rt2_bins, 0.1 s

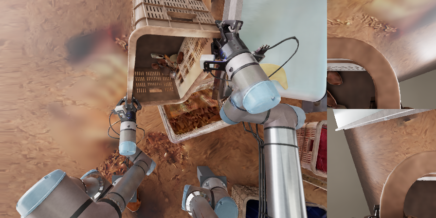R 745 -199 817, 90 19 -38, -42 28 -86, 24. L 578 200 515, 92 9 -37, 3 95 31, 24. Camera 421 -38 1290, 10 6 -99, -2 -100 -6

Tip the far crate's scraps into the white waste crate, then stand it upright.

0 111 125 130 127 121 125 255 126 125 125 127 121 125 254
